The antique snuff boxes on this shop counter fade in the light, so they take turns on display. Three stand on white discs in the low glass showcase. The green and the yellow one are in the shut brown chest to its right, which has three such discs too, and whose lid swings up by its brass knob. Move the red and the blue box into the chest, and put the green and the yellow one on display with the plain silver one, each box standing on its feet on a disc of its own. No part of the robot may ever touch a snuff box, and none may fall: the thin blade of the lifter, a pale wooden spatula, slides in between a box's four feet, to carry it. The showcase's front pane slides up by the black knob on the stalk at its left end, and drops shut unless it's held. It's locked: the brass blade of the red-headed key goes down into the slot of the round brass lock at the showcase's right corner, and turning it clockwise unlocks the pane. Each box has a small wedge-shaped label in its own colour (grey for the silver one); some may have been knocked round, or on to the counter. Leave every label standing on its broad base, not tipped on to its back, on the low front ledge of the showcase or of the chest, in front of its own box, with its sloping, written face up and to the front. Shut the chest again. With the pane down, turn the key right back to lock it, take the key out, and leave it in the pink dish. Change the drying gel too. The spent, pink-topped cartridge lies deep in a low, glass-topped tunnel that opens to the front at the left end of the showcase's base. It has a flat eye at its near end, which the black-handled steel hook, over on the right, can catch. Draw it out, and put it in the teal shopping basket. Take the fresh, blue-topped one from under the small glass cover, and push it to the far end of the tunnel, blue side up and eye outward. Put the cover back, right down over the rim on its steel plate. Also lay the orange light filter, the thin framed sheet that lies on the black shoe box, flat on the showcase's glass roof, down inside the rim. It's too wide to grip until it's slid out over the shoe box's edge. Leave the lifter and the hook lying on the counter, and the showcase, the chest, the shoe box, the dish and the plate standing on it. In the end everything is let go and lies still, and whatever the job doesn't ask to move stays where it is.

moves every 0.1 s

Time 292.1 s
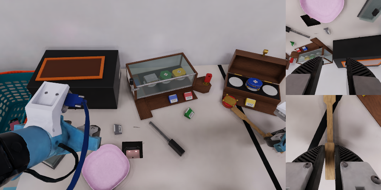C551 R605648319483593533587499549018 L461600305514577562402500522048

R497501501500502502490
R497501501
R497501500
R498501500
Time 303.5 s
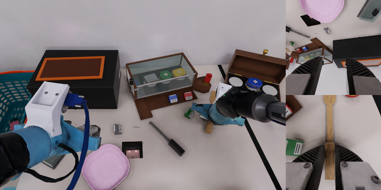C551 R560651339510593536593504463018 L461600305514577562402500522048

R501502499
R501501499
R501501498
R501501498
R501501498
R501501499
R501501498
R501501499
R501501499
R501501499
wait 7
R500501499
R499502499499500500490
R499502499
R499502499
R499502499
R499502499
R499502499
hold
hold
hold
hold
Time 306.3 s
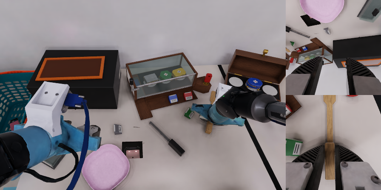C551 R560651339511593536593504464018 L461600305514577562402500522048

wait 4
R503499499
R505499499
R506499498
R508499497
R509499497
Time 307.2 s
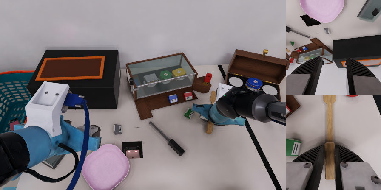C551 R561651339510593536594503465018 L461600305514577562402500522048

R511499496
R511499495
R511499495
R510498495
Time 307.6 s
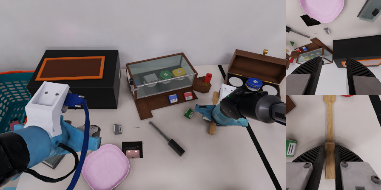C551 R563652338510593535593503464018 L461600305514577562402500522048

R510498495
R508498496
R506498497
R504498498
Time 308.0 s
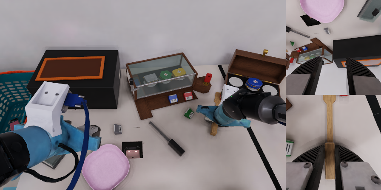C551 R564652338510593535593503464018 L461600305514577562402500522048

R504498498
R504498498
R503498499
R501498500
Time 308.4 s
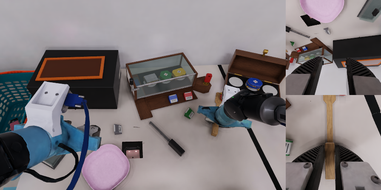C551 R565652337510593535593503464018 L461600305514577562402500522048

hold
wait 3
R499498501
R498497501501501499490
R497496499
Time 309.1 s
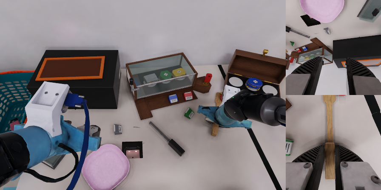C551 R565651337510593536593504463018 L461600305514577562402500522048

R496495498502500499490
R496497495
R495499494501498498490
R493499494501497498490
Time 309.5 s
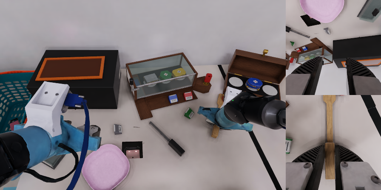C551 R565651335512593536591504460018 L461600305514577562402500522048

R493499494501496499490
R493499494501496499490
R492499494501496499490
R492499494501496499490
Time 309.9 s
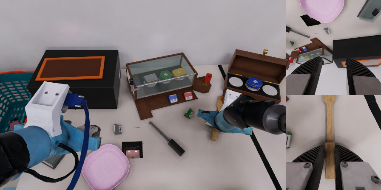C551 R564651332512593536591504460018 L461600305514577562402500522048

R492499494501496499490
R493499494501496498490
R492499494501496498490
R493499494501496498490
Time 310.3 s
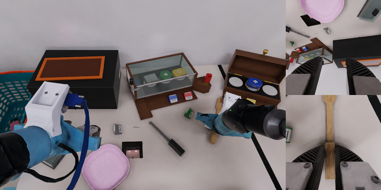C551 R562651329512592536591504460018 L461600305514577562402500522048

R493499494501496499490
R493499493501496499490
R492499493500496499490
R494499496500496498490
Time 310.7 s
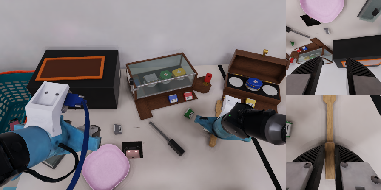C551 R561651326512592536591504459018 L461600305514577562402500522048

R495499499500496498490
R496499501501496499490
R496499502501496499490
R496499502501495499490
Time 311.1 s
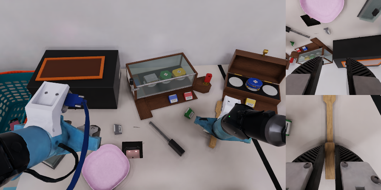C551 R561651326512593536591504459018 L461600305514577562402500522048

R496499503501495499490
R496499503501496499490
R497499503501497499490
R497499502
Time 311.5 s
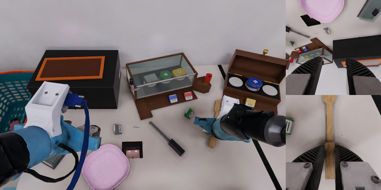C551 R560651326512592537592503462018 L461600305514577562402500522048

R498500502
R499500502
hold
hold
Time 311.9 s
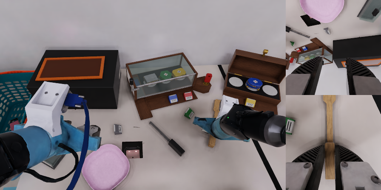C551 R560650326512592537593503463018 L461600305514577562402500522048

hold
R495498491498500500490
R490497482496500499490
R494496472495499499490
R502495466494498498490
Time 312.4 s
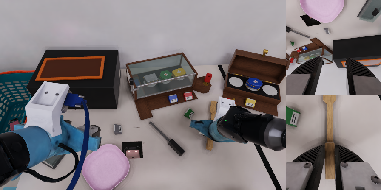C551 R556649322511593536594502466018 L461600305514577562402500522048

R518497467495494499490
R532501468496490498490
R539503470497487498490
R539503473498486499490
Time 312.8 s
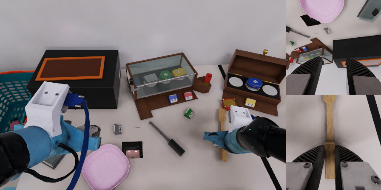C551 R566649312510594534597499476018 L461600305514577562402500522048

R536502476499484500490
R535501477499484501490
R533501481499483501490
R531501486500483501490
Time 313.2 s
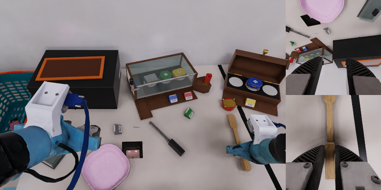C551 R579649306504594534600498493018 L461600305514577562402500522048

R525502495500484501490
R520503502499485502490
R515503508499488502490
R514501512500490502490
